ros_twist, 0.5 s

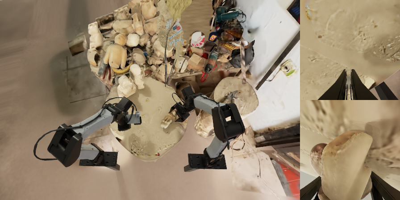R 265 -128 34, -8 51 -85, -73 -62 -30, 64. L 186 149 66, 3 -24 -97, -99 -17 1, 8. Camera -123 21 995, 46 0 -89, 2 -100 1

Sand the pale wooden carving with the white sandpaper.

right_twist: {linear: {x: 0.022, y: 0.040, z: 0.006}, angular: {x: 0.23, y: -0.39, z: 0.23}}
right_gripper: {position: 0.053}
left_twist: {linear: {x: -0.011, y: 0.051, z: -0.035}, angular: {x: 0.10, y: 0.04, z: 0.00}}
left_gripper: {position: 0.000}
